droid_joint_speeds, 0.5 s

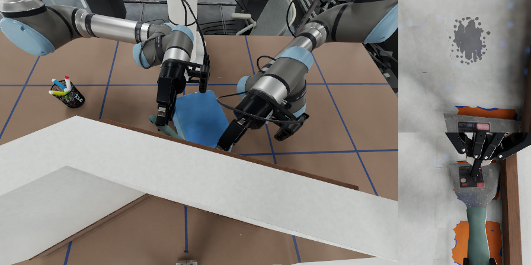R joints 22 -44 86 -68 15 -22, 618 -50 351, 98 -17 0, -1 0 100, 27. L joints -46 -132 -73 -175 -87 -122, 705 65 350, 69 -69 -21, 15 -15 98, 1. Camera 803 9 703, -41 7 -91, 6 100 5

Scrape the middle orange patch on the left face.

[0.00, -0.14, 0.14, -0.01, 0.00, 0.01, 1.00, 0.06, -0.06, 0.00, 0.06, 0.06, 0.02, 0.99]
